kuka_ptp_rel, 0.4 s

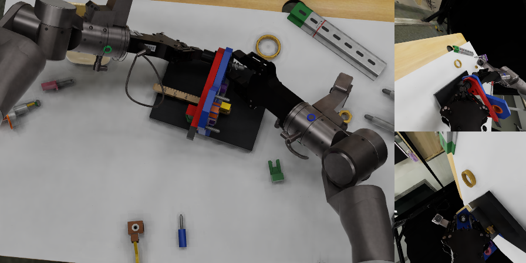R joints 2 8 -8 -72 121 36 -22, 477 -41 79, 60 74 -30, -58 14 -80, 37. L joints -46 25 67 -48 -67 34 -45, 495 29 79, 10 -86 -50, -53 -48 71, 0. Camera 149 -7 1087, 20 2 -98, 10 -99 0

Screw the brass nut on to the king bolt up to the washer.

R: PTP_REL {A1 -4.22, A2 2.47, A3 1.85, A4 -5.84, A5 2.73, A6 0.64, A7 -2.40}
R: GRIP(37.4)
